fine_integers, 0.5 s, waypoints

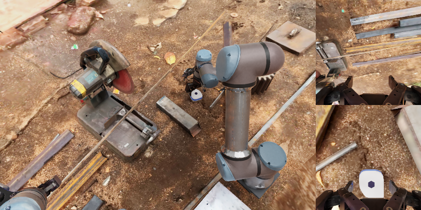R 532 -515 43, 0 0 -100, 38 93 0, 88. L 371 398 549, 52 0 -85, -1 100 0, 88. Camera 0 272 1277, 42 -37 -83, -67 -74 0
53244,-51494,4310,-6032,-30776,-49,8760,37096,39847,54874,-91,25956,-20,8755

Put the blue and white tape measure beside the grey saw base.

53386,-51469,1671,-6035,-30785,-43,8758,37097,39847,54878,-92,25955,-21,8760
